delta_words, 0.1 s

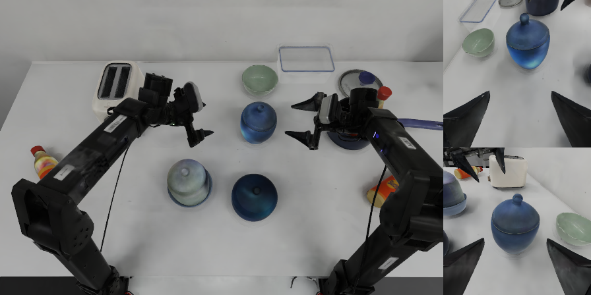R 206 616 396, -87 38 31, 30 -8 95, 88. L -50 602 392, 67 66 33, 28 19 -94, 88. Camera 758, -1 90 44, 100 1 0

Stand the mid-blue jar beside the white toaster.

R left 7 down 3 away 7 tipnear 2 ccw 6 tipleft 1 L right 26 down 6 away 10 cw 6 tipleft 2
